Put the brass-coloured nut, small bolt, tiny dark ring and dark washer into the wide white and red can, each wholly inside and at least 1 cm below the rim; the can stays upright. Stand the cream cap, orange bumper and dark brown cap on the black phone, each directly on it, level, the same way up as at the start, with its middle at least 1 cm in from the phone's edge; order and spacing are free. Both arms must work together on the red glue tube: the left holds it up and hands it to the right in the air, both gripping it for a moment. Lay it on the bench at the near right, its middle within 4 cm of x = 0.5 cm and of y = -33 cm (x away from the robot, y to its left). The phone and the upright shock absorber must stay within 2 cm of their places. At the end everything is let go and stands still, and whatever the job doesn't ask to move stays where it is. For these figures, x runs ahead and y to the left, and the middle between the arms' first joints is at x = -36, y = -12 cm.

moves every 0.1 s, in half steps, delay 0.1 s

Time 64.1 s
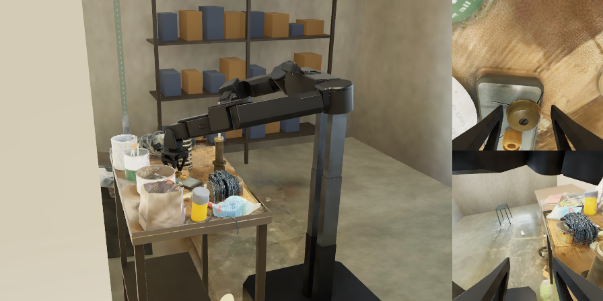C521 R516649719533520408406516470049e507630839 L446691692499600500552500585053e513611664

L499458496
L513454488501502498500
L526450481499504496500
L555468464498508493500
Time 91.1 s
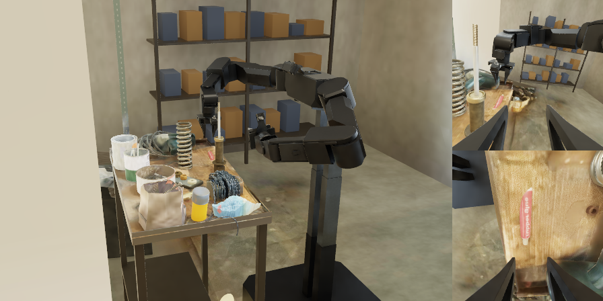C521 R478673754498600500403498476036e495601827 L525641686472490596595484526042e589619591

hold
hold
hold
hold
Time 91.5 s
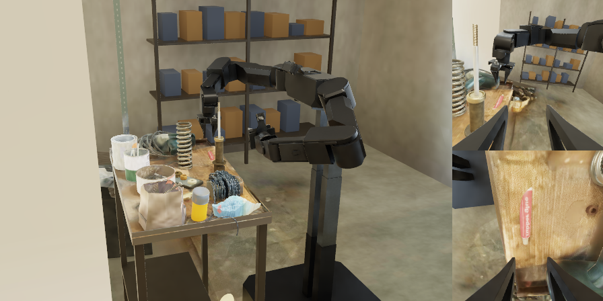C521 R478673754498600500403498476036e495601827 L525641686472490596595484526042e589619591

hold
hold
hold
hold
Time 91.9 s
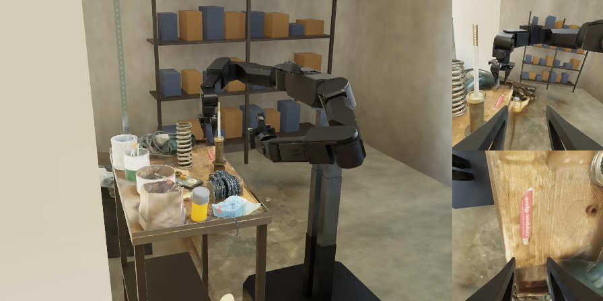C521 R478673754498600500403498476036e495601827 L525641686472490596595484526042e589619591

hold
hold
hold
hold
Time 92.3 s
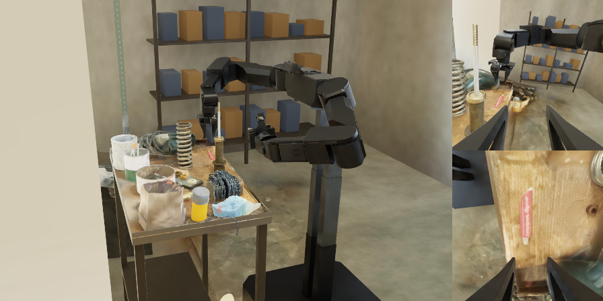C521 R479673755498600500403498476036e495601827 L525641686472490596595484526042e589619591

done
